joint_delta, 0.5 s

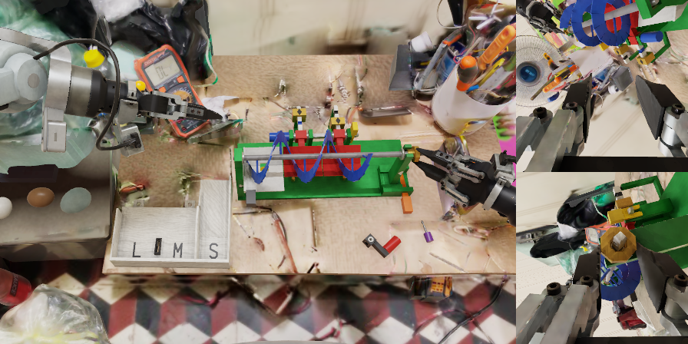R joints -24 34 -59 61 141 -32 -51, 484 -238 131, 59 79 -16, -26 -1 -97, 28. L joints -17 -36 82 -75 79 -26 -45, 504 130 231, 12 -87 -49, 50 48 -72, 35. Camera 103 46 844, 44 1 -90, 1 -100 -1

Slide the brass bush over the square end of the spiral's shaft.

R509501484510510511503472 L500500500500500500500501
